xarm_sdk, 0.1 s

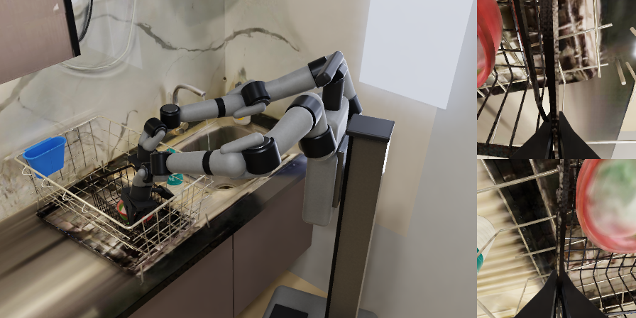R 516 244 140, 13 5 -99, 46 88 10, 3. L 439 442 143, 20 26 -95, -87 50 -5, 4. Camera -302 1412 1174, 32 -76 -56, -92 -39 0
right.set_servo_cartesian([516.3, 244.1, 140.0, 174.2, 5.2, 151.9])
right.set_gripper_position(32)
left.set_servo_cartesian([438.7, 441.6, 143.4, -177.0, 18.8, -119.0])
left.set_gripper_position(36)

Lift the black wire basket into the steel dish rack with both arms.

right.set_servo_cartesian([516.4, 247.8, 139.4, 173.5, 4.7, 152.2])
right.set_gripper_position(0)
left.set_servo_cartesian([439.7, 444.8, 139.4, -177.2, 18.6, -118.3])
left.set_gripper_position(0)
